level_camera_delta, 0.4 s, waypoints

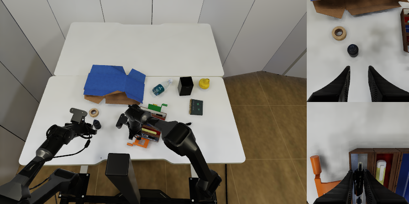R -69 960 419, 0 100 -1, 31 1 95, 14. L -292 830 391, 13 82 55, 97 1 -24, 26. Camera 997, 2 84 54, 100 -3 0

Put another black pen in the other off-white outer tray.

R499503500500500501512 L501501500499500500502
